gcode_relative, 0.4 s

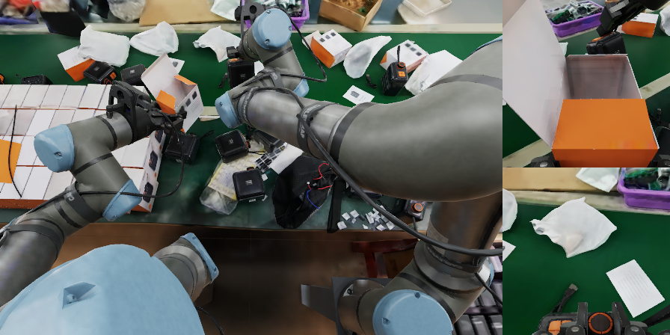R 729 53 162, 62 24 -74, 25 -96 -9, 25. L 486 234 196, 71 -41 -56, -51 -86 -2, 62. Camera 76 8 752, 40 2 -92, 2 -100 -2

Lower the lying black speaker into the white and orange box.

T1 G91 G1 X-49.5 Y48.2 Z112.5 A10.4 B-18.8 C20.0 S0.0
T2 G91 G1 X0.0 Y0.0 Z0.0 A0.0 B0.0 C0.0 S22.5
